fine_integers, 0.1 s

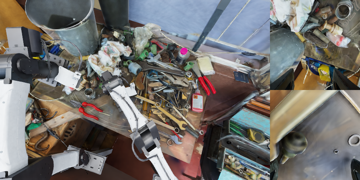R 346 143 19, 4 -5 -100, -72 -69 1, 97. L 330 354 297, 45 18 -88, -89 15 -43, 52. Camera 154 0 753, 36 11 -93, 28 -96 -1
34587,14301,1877,28556,-12202,893,9735,32967,35448,29682,-17803,19788,-2376,5182

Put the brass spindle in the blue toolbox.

34915,14710,1222,28721,-12164,921,9030,32967,35448,29682,-17803,19788,-2376,5210
